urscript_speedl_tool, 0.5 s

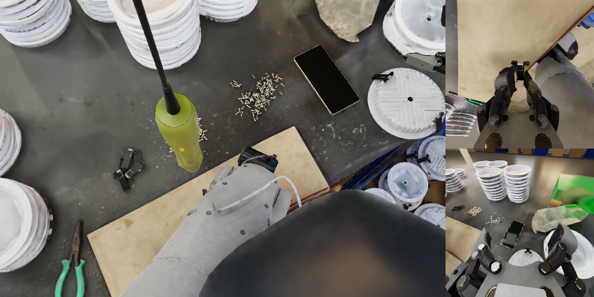R 347 552 375, -75 23 62, 63 -1 77, 121. L 33 737 67, 0 100 0, 90 1 -44, 13. Camera 791, 0 96 28, 100 0 0

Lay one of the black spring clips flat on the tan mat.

speedl(in_tool([0.000, 0.000, 0.000, 0.00, 0.00, 0.00]), a=5) # right
rq_move(0) # right
speedl(in_tool([0.060, 0.029, 0.008, 0.00, -0.01, -0.71]), a=5) # left
rq_move(255) # left
